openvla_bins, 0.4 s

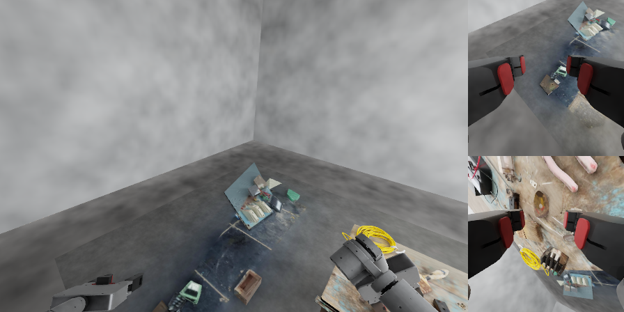R 593 535 742, 55 68 49, -83 50 23, 106. L -464 521 857, -6 32 94, 100 5 5, 106. Base. Camera 824, 3 -92 -40

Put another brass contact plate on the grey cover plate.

114 129 129 129 99 116 255 128 128 128 128 128 128 255 128 128 128
